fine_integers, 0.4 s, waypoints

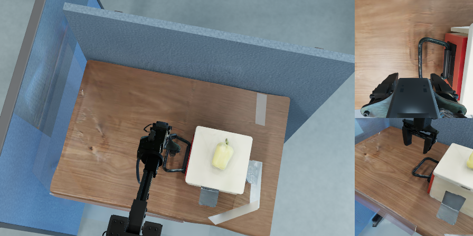R 337 17 103, -1 1 -100, -1 -100 -1, 50. Camera 100 -92 1372, 25 7 -97, 26 -97 0
33718,1721,10301,-31340,111,119,5042

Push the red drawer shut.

33740,3127,11283,-31332,-198,12,5133
